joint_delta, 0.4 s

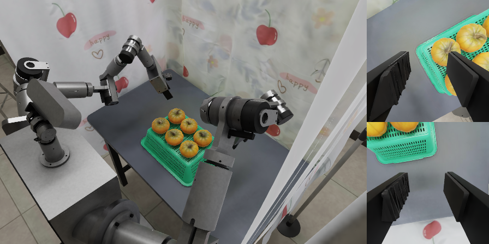R joints 42 85 71 68 45 61 -98, 499 -187 236, 4 21 -98, 99 -15 1, 47. L joints 16 86 -71 -96 -37 123 -34, 477 200 248, 33 -18 -93, -49 -87 -1, 46. Camera -75 -477 1065, 45 47 -76, 72 -69 0

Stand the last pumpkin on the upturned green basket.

R500500500500500500500499 L464422411467427583538499
